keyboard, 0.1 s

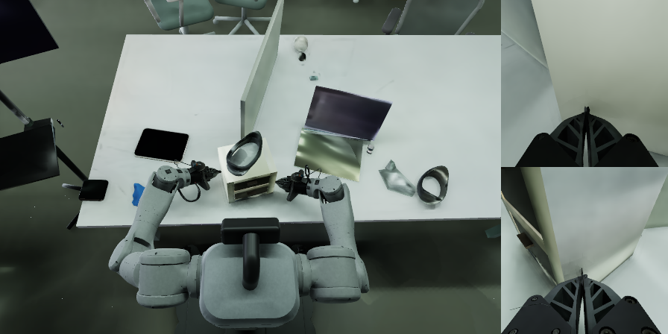R 134 1159 581, -78 50 38, 43 0 90, 0. L -112 1162 631, 74 51 44, 51 -1 -86, 0. Camera 1231, 2 87 49, 100 -2 0

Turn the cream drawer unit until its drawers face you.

R> d6 s5 e1 L> d10 f1 w7 e1
